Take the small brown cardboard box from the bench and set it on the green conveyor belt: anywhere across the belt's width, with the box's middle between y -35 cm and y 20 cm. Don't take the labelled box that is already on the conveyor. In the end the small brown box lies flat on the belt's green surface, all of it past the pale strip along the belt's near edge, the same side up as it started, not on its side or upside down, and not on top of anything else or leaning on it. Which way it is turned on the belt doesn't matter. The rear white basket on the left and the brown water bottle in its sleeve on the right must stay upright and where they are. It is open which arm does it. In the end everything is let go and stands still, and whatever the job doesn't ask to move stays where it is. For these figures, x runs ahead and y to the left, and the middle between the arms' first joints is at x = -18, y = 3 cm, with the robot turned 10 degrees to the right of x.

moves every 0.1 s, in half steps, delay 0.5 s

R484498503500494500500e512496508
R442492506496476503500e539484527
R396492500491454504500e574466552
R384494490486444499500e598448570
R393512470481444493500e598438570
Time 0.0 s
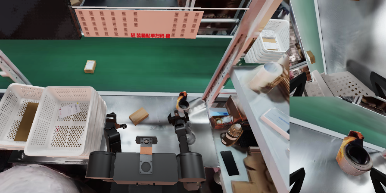C556 R564768398503532595594468507099e587778284 L445768383498558581497581442099e447784292

R417522458480454491500e581442557
R453520464485470495500e553458535
R481502483495486497500e523480516
R493490497
R492486501
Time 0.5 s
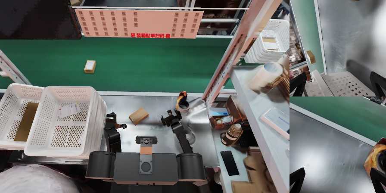C556 R544770396474541587589474539099e597773291 L445768383498558581497581442099e447784292

R494486501
R494488501
R494488501
R496490501
R498496500
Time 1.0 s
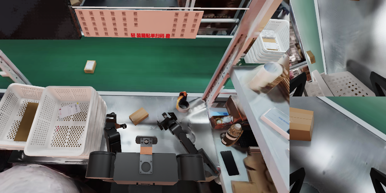C556 R537775391462551577580476555099e607765298 L445768383498558581497581442099e447784292

hold
hold
R488498500498496502500e500498510
R457494496491488506500e501490538
R419490490485480507500e501480573
R398488484481472506500e500466600
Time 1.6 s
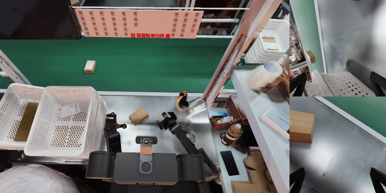C556 R536773391461550578579475556099e607765300 L445768383498558581497581442099e447784292

R393496468476466502500e497454610
R412510461473466495500e499446606
R435522457471472487500e498444592
R461524466479480485500e497450572
R482518479486488490500e500466543
R501516494493498493500e501486514
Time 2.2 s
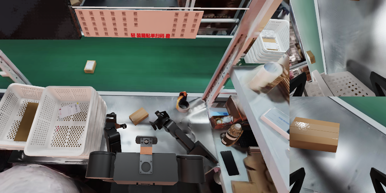C556 R518771387446556562570489571099e607760313 L445768383498558581497581442099e447784292

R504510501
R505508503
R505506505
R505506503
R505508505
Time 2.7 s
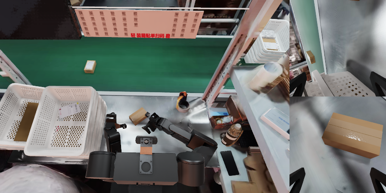C556 R505773378440570539554499584099e606749332 L445768383498558581497581442099e447784292

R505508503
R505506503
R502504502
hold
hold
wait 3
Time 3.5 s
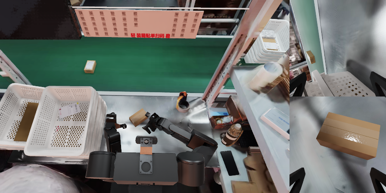C556 R506774378441571539554499584099e607749332 L445768383498558581497581442099e447784292

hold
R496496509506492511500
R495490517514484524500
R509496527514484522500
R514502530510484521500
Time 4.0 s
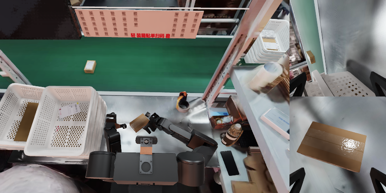C556 R506774378441571539555499584099e607749332 L445768383498558581497581442099e447784292

R508502531510482521500
R506498535510480521500
R509496539507480519500
R511500541507480515500
R509502539504478513500
R505504538504478511500
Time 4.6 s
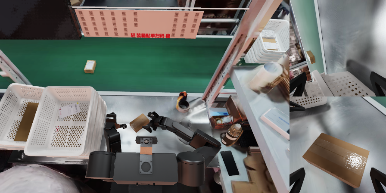C556 R503772381419550532537500593099e611746331 L445768383498558581497581442099e447784292

R500506536501476508500
R493508530501474504500
R496508535502474500500
R498508533502472498500
R498510535501472494500
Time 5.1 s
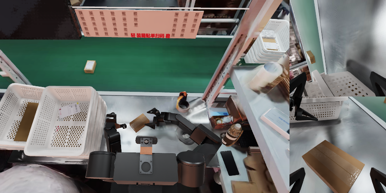C556 R505770387407533514515500599099e610741337 L445768383498558581497581442099e447784292

R496508535503470491500
R495508531502474489500
R493504530502480489500
R497508519502482489500
R495504515503484491500e458452540
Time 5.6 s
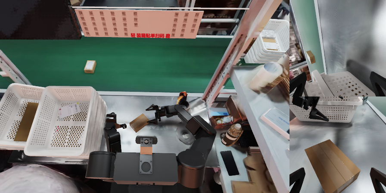C556 R506771391405531490490500599099e602735348 L445768383498558581497581442099e447784292

R492504512504484491500e460446540
R496506511506482487500
R493506507504484489500
R493508505504484489500
R495506507504482489500e452450529
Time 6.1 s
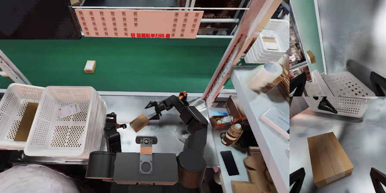C556 R507773396412537471469500595099e590728360 L445768383498558581497581442099e447784292

R496504511506482489500e446446530
R498510513509480484500
R497510509507480484500
R497512509509478484500
R498510511512478486500
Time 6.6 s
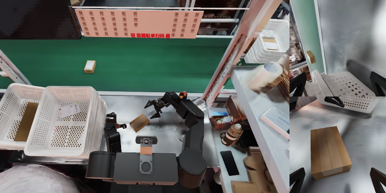C556 R508774398419543460456500590099e580716367 L445768383498558581497581442099e447784292

R498506511510482488500
R497504507504490491500e463480507
R496502503501496494500e476488504
R494498501
R492498499
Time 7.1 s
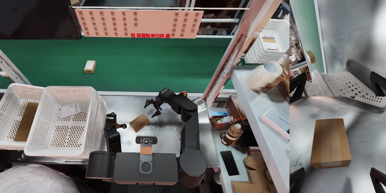C556 R509776401432554450441499581099e569708372 L445768383498558581497581442099e447784292

R492498499
R492498499
R494498499
hold
hold
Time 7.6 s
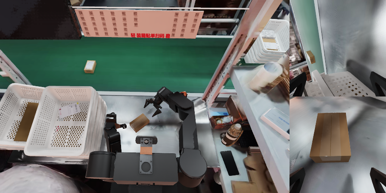C556 R510777402435557449438500579099e564705374 L445768383498558581497581442099e447784292

hold
hold
hold
R501498492
R503498483
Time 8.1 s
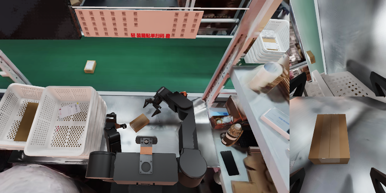C556 R509777402436557449437500578099e563705374 L445768383498558581497581442099e447784292

R496494476499498506500
R502498477497500507500
R502502477495500505500
R497506474495500505500
R493512475495500505500
R496512476493500505500e506508499
R494514481494500503500e502506500
R501518484
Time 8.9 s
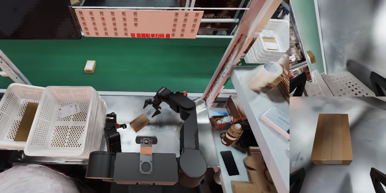C556 R509776400437559449436499577099e567705373 L445768383498558581497581442099e447784292

R493514485
R491514481
R488516480
R486516478495500505500
R486516480
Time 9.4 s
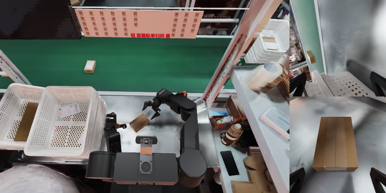C556 R507779397437558448437499577099e568706373 L445768383498558581497581442099e447784292

R486516480
R482520477
R477526472
R474528470497498505500
R472526470495498505500e486518499
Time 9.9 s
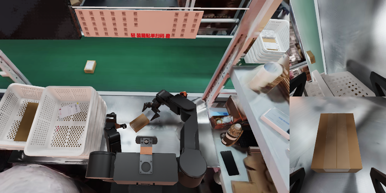C556 R506782395437558449437500577099e568708372 L445768383498558581497581442099e447784292

R474514478495498505500e484508501
R486514488
R493506495
R502508498
R504508499
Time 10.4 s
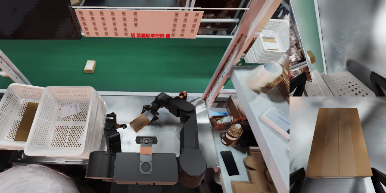C556 R503787392435556449438499578099e568712372 L445768383498558581497581442099e447784292

R504506497
R504508499500502498460
R502506498498502500460
R500504498498502500460
R502504498498502500460
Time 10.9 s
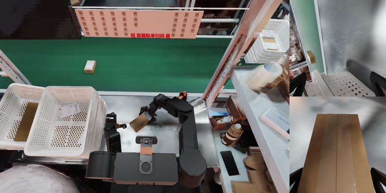C556 R500787390436556447436499577099e565712372 L445768383498558581497581442099e447784292

R502504498498502500460
R499504496498500500460
R500494498
R502482500
R503466506
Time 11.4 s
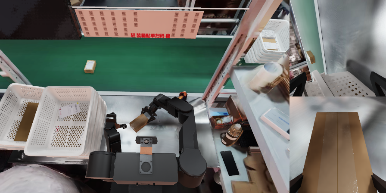C556 R500788390436556448436499577075e565713372 L445768383498558581497581442099e447784292

R506450513
R511442525
R512440534
R509462525
R504484513
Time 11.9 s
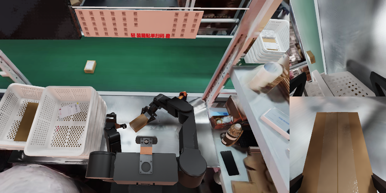C556 R501788390436556447437500577075e566712372 L445768383498558581497581442099e447784292

R501490506
R501490506
R499490506
R499488506
R501490506
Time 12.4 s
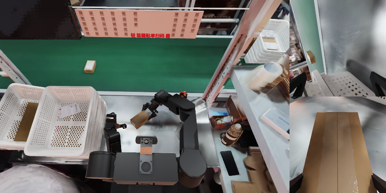C556 R502780394436555447436500577075e566707373 L445768383498558581497581442099e447784292

R501490506
R498494502
hold
hold
hold
R499498518502514500490
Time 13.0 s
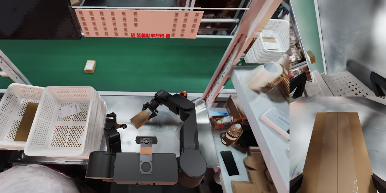C556 R503779394436556447436500577075e566707373 L445768383498558581497581442099e447784292

R498496537502530500490
R498490545497536507490
R512502545497536505490
R511506541496536503490
R509502537495532505490e525514491
R509502539497532505490e521510492
R515506540500530498490
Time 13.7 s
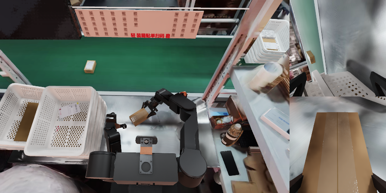C556 R501777400430558458447498585075e569707372 L445768383498558581497581442099e447784292

R519504539498532500490
R516504542496536503490
R516506542497538505490
R516504544499538504490
R517500540499538504490
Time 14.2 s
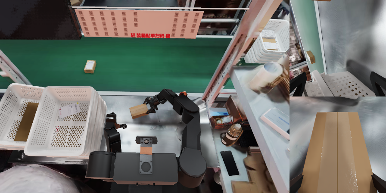C556 R502777409422557476470499595075e575711371 L445768383498558581497581442099e447784292

R513498536497536505490
R510498531497534505490
R510500533499536504490
R512498530499536506490
R514498530497536505490
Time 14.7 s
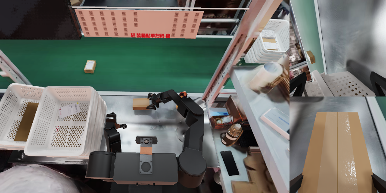C556 R506777422419558504504498600075e582715368 L445768383498558581497581442099e447784292

R514498530497534505490
R514496530499534506490
R516498532499536504490
R519500529499536504490
R517500529499536506490
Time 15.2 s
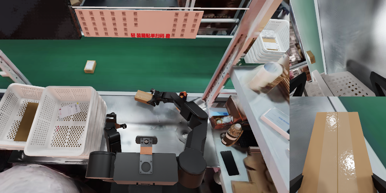C556 R511777436427558536542498591075e589720364 L445768383498558581497581442099e447784292

R517500529497534507490
R516502530497534505490
R514502530499536504490
R503502526499534506490
R500506524499532506490
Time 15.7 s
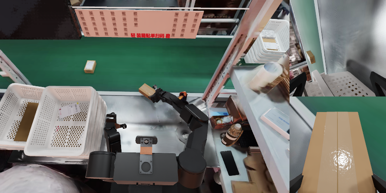C556 R518777448444557560571497570075e590724361 L445768383498558581497581442099e447784292

R507508527499534504490
R518510531496536503490
R528514532496538503490
R532514533498540502490
R532514533498538502490
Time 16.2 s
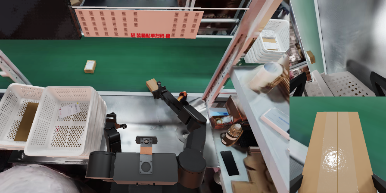C556 R527776457465556575590497544075e588727361 L445768383498558581497581442099e447784292

R532516533496538503490
R541516537498524502490
R546514539500510502490
R557516532498508500490
R550528519496508499490
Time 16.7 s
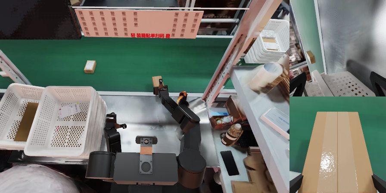C556 R534778465491556583599498512075e579729364 L445768383498558581497581442099e447784292

R528528509496506501490
R509526504
R503518504
R503514504
R503512504
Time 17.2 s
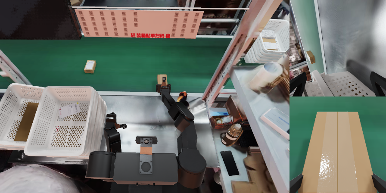C556 R545782474503555583600497499075e570727367 L445768383498558581497581442099e447784292

R500514502
R496510501
R496510499
R496512501
R496510499
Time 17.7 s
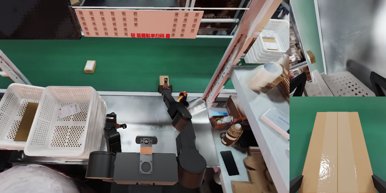C556 R547787474503556583600497498075e566727368 L445768383498558581497581442099e447784292

R497510496
R495508497
R495508497
R497510496
R497510496
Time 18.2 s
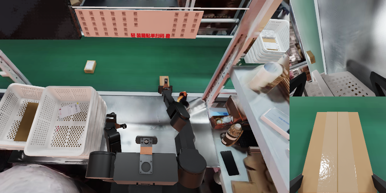C556 R547788475503556583600497499075e564726368 L445768383498558581497581442099e447784292

R499508496
R499508496e504508497
R497506496
R497506496
R497506496
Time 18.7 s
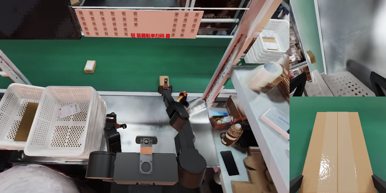C556 R547788475503556583600498498075e563726368 L445768383498558581497581442099e447784292

R497506496
R497504496
R499506496
R497506496
R502504498
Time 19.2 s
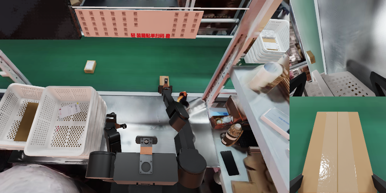C556 R547788475503556583600499497075e563726368 L445768383498558581497581442099e447784292

R502506498
R502504498
R502504498
R502504498
R500504498
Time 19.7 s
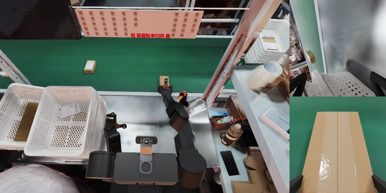C556 R547788475503556583600499497075e563727368 L445768383498558581497581442099e447784292

R500504498
R500504498500498500525
R502504498500498500525
R500504498500500500522
R501486508504502499505
R502478512
R504480509
R504482509
R503486506
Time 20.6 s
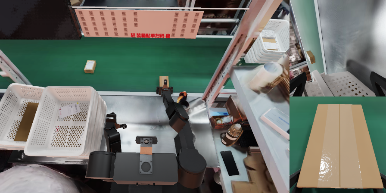C556 R546791473502557582600499498096e563728368 L445768383498558581497581442099e447784292

R510490500
R508490499
R510494498
R505498495
R501498494
